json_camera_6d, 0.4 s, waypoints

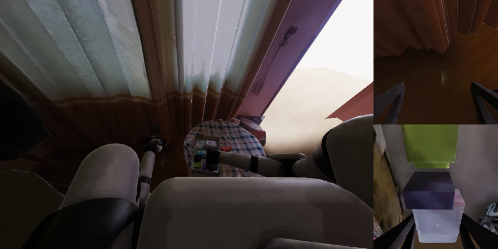R 163 281 698, 11 72 68, 16 -69 71, 53. L -223 117 784, -14 -3 99, 97 18 14, 89. Base. Camera 722, 0 -70 -72
{"right": {"position": [0.163, 0.281, 0.698], "rotation": [-0.981, -0.034, 0.190, 0.161, -0.691, 0.705], "gripper": 0.053}, "left": {"position": [-0.223, 0.117, 0.784], "rotation": [0.182, -0.983, -0.003, 0.974, 0.180, 0.141], "gripper": 0.089}, "base": [0.000, 0.000, 0.000]}

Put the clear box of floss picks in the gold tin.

{"right": {"position": [0.162, 0.279, 0.701], "rotation": [-0.982, -0.033, 0.185, 0.155, -0.701, 0.696], "gripper": 0.049}, "left": {"position": [-0.223, 0.117, 0.785], "rotation": [0.182, -0.983, -0.004, 0.974, 0.179, 0.139], "gripper": 0.089}, "base": [0.000, 0.000, 0.000]}
